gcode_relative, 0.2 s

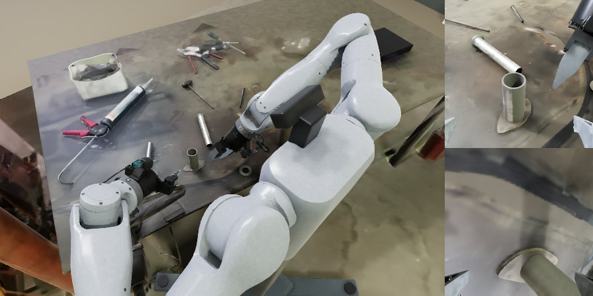R 317 -29 59, 31 57 -76, -3 81 59, 66. L 329 151 167, 30 -81 -50, -94 -34 0, 75. Camera -96 340 840, 44 -42 -80, -69 -72 0

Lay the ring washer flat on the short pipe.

T1 G91 G1 X-13.6 Y-12.4 Z-1.4 A-0.9 B13.8 C-10.6 S70.1
T2 G91 G1 X0.0 Y0.0 Z0.0 A0.0 B0.0 C0.0 S74.5
